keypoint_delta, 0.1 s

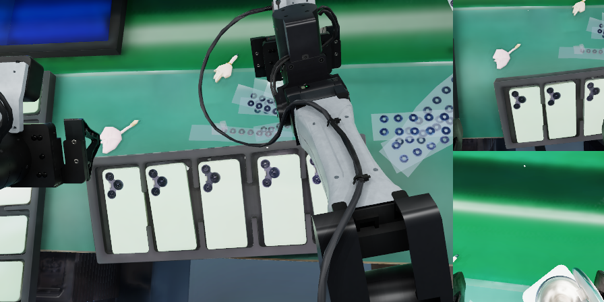R 15 653 381, -6 64 77, 100 0 8, 91. L -281 453 152, 3 89 46, 100 -1 -4, 98. Camera 770, -14 95 27, 99 15 0

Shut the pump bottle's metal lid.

R490489489505495504496496503
